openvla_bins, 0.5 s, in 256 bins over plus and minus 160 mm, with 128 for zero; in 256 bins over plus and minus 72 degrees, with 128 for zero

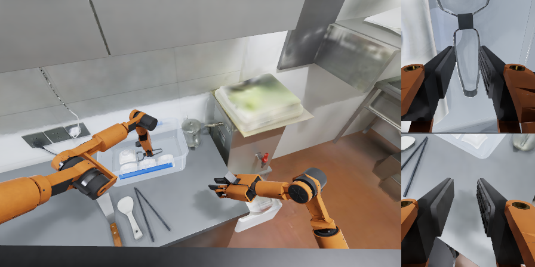R 54 190 713, -55 16 82, 63 -57 53, 25. L -268 100 1028, -3 52 85, -25 -83 50, 27. Base. Camera 846, 0 -69 -73

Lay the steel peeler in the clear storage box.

128 128 128 128 128 128 93 128 128 128 128 128 128 148 128 128 128
